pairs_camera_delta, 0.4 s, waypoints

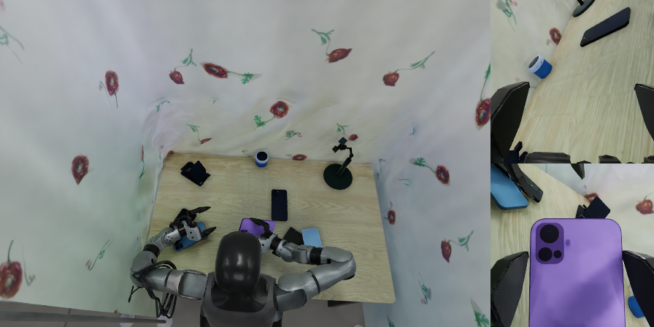R 16 243 1088, -81 -37 47, 30 -93 -22, 71. L -134 214 1131, 87 -30 38, 22 95 24, 81. Camera 1206, 1 -48 -87

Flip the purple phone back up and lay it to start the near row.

R: position x=-3 y=+10 z=+33 rotation rx=-14.2 ry=+16.9 rz=+17.7 grip=-41 | L: position x=-45 y=+3 z=+17 rotation rx=-13.5 ry=-13.7 rz=-14.1 grip=+1
